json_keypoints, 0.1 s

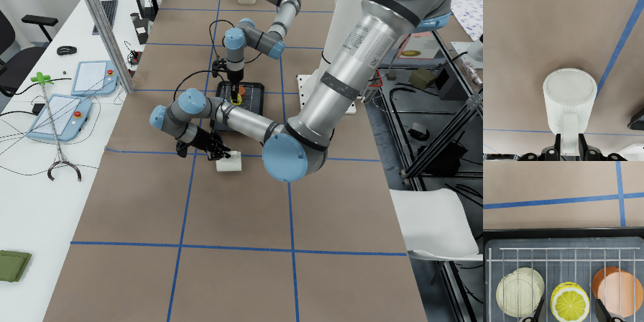R 437 105 73, 0 0 -100, -7 -100 0, 68. L 456 457 102, -70 -6 -71, 8 -100 0, 27. Camera 374 1111 1008, 2 -56 -83, -100 -3 0
{"right": {"points": [437.2, 105.5, 193.1, 440.1, 149.4, 73.0, 433.9, 61.4, 73.2]}, "left": {"points": [540.0, 464.2, 187.1, 457.4, 433.7, 102.3, 453.7, 480.4, 102.0]}}

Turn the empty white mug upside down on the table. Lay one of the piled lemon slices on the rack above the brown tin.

{"right": {"points": [437.0, 105.5, 193.1, 439.7, 147.1, 73.0, 433.8, 63.3, 73.2]}, "left": {"points": [540.4, 464.6, 187.6, 457.9, 435.4, 102.7, 454.3, 479.2, 102.4]}}
